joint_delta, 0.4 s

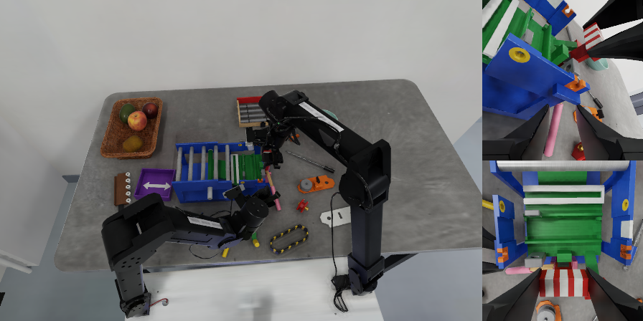R joints 26 114 106 -72 -13 -60, 366 -86 143, 3 23 -97, 100 -4 2, 48. L joints -67 105 46 32 -35 -66, 275 -69 94, 82 -42 -40, -3 -72 69, 27. Camera -134 23 865, 57 -4 -82, -8 -100 -1

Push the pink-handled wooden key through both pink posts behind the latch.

R503507509493493508455 L464444467476436471501
